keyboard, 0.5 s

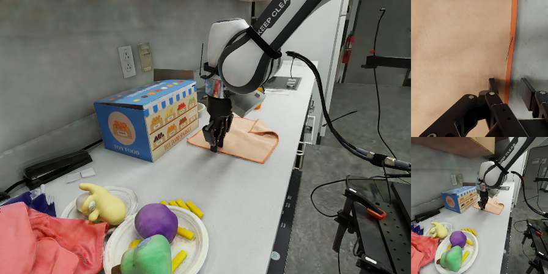R 17 338 615, -10 99 7, -56 0 -83, 34. Camera 359, -2 45 89, 100 5 0

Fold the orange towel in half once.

> x34
